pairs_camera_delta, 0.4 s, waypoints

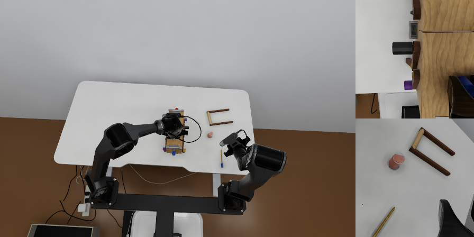R 286 115 1089, -6 -32 94, 78 -61 -16, 28. L -17 95 1100, 7 35 93, 100 1 -8, 15. Camera 1200, 2 -46 -89

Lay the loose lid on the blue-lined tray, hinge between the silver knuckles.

R: position x=+0 y=+0 z=+0 grip=+1 | L: grip=+12
